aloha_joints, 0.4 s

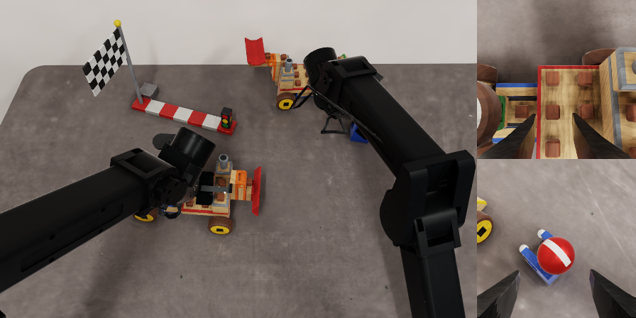R joints 12 141 133 -62 41 63, 559 -303 108, 37 -60 -71, -85 -53 0, 58. L joints -36 108 79 -32 -15 -25, 396 72 89, 51 -7 -86, -13 -99 0, 28. Camera 19 -5 714, 58 -3 -81, -4 -100 0
[-0.636, 1.877, 1.384, -0.562, -0.260, -0.429, 0.32, 0.216, 2.459, 2.324, -1.089, 0.724, 1.098, 0.66]

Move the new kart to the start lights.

[-0.630, 1.889, 1.382, -0.555, -0.251, -0.426, 0.32, 0.216, 2.459, 2.324, -1.089, 0.724, 1.098, 0.65]
